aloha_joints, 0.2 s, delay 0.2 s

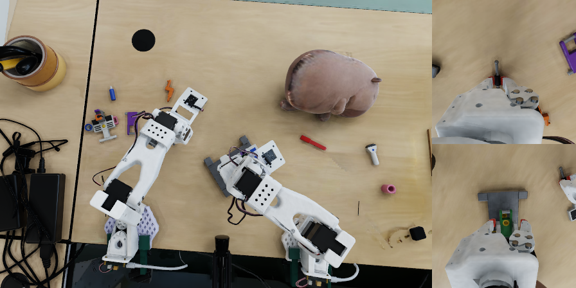R joints -62 -4 -5 88 -22, 118 -12 78, 7 7 -99, 83 55 10, 38. L joints 22 12 7 68 89, 200 113 13, 3 1 -100, 47 88 2, 8. Camera 101 17 669, 12 1 -99, 7 -100 0
[0.379, 0.211, 0.123, 1.194, 1.561, 0.07, -1.088, -0.063, -0.079, 1.529, -0.375, 0.33]

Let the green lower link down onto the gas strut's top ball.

[0.387, 0.220, 0.122, 1.196, 1.560, 0.01, -1.094, -0.055, -0.074, 1.513, -0.379, 0.33]
